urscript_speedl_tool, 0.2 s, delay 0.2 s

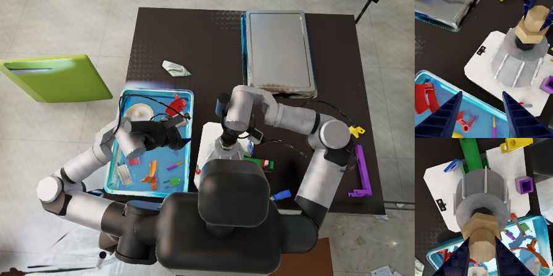R 71 1029 383, 0 100 0, -39 0 -92, 32. L -86 1021 411, 62 70 36, 42 9 -90, 57. Camera 1341, -1 94 35, 100 1 0

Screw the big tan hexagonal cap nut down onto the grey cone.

speedl(in_tool([0.000, -0.005, -0.002, 0.02, 0.01, 1.72]), a=5) # right
rq_move(255) # right
speedl(in_tool([0.000, 0.000, 0.000, 0.00, 0.00, 0.00]), a=5) # left
rq_move(115) # left
